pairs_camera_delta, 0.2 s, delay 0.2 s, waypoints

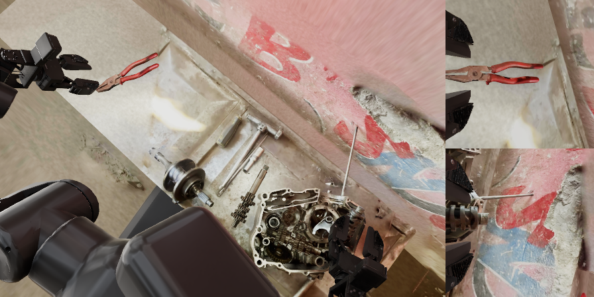R 356 197 840, 42 -65 64, 89 42 -15, 53. L -390 -218 957, 51 -13 85, 46 88 -14, 45. Camera 1007, 0 -16 -99

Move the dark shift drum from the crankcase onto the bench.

R: position x=-2 y=+1 z=+33 rotation rx=-2.0 ry=+4.7 rz=-0.1 grip=+1 | L: position x=+0 y=+0 z=+1 rotation rx=-0.2 ry=-0.2 rz=-0.2 grip=+1
